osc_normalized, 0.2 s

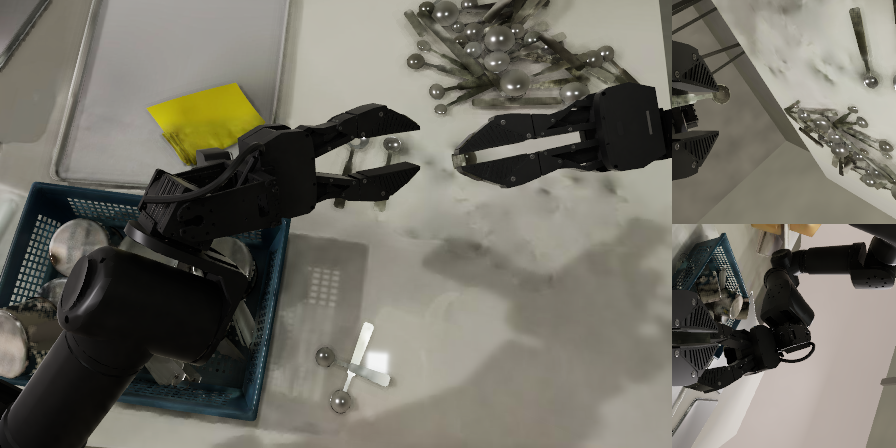R 414 -72 255, -26 96 -8, 89 27 38, 11. L 440 -10 215, 41 -84 -35, 78 12 62, 38. Camera 154 39 782, 33 3 -95, 8 -100 0

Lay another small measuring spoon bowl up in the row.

[0.013, 0.053, 0.060, 0.136, -0.069, 0.133, 1.00, 0.003, -0.043, 0.046, -0.181, 0.094, 0.094, 0.30]
